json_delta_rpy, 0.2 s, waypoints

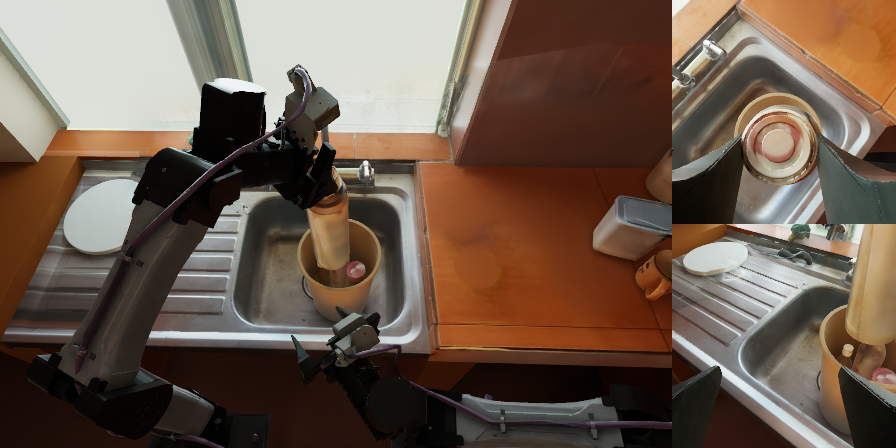R 151 22 219, 80 59 2, 59 -80 -3, 87. L 332 17 388, 56 -67 -48, -77 -64 0, 51. Camera -81 -29 872, 55 4 -83, 4 -100 -2

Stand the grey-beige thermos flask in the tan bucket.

{"right": {"grip": 1.00}, "left": {"position": {"x": 5.6, "y": 0.9, "z": -13.9}, "rotation": {"roll": 1.0, "pitch": 1.1, "yaw": 1.0}, "grip": 0.12}}
